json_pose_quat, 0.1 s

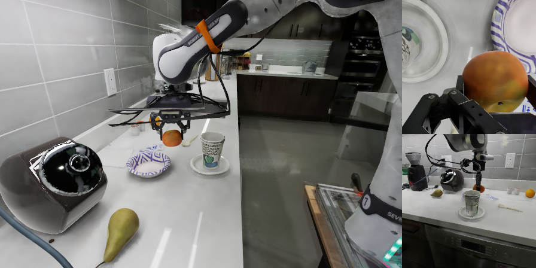R 635 -141 102, -4 0 -100, 95 31 -4, 73. Camera 368 491 422, 22 -89 -40, -97 -26 4
{"arm": {"position": [0.635, -0.141, 0.102], "rotation": [0.015, -0.585, -0.811, 0.012], "gripper": 0.073}}

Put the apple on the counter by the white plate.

{"arm": {"position": [0.607, -0.168, 0.108], "rotation": [0.003, -0.581, -0.814, -0.001], "gripper": 0.040}}
